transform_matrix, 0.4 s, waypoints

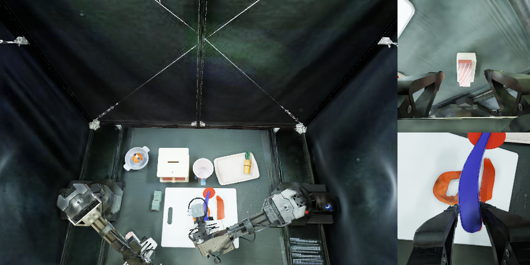R -97 -40 150, 51 -7 -86, 21 -96 20, 26. L -206 255 68, 23 26 -94, -73 68 0, 59. Camera -207 5 1233, 44 -1 -90, 1 -100 1
right matrix: 0.832 0.213 0.512 -0.097 0.285 -0.956 -0.066 -0.040 0.475 0.200 -0.857 0.150; gripper: 0.026
left matrix: -0.639 -0.733 0.235 -0.206 -0.686 0.681 0.258 0.255 -0.349 0.004 -0.937 0.068; gripper: 0.059

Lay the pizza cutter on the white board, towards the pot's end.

right matrix: 0.629 0.327 0.705 -0.134 0.214 -0.945 0.247 0.074 0.747 -0.005 -0.665 0.075; gripper: 0.000
left matrix: -0.648 -0.722 0.241 -0.207 -0.674 0.692 0.259 0.258 -0.354 0.006 -0.935 0.065
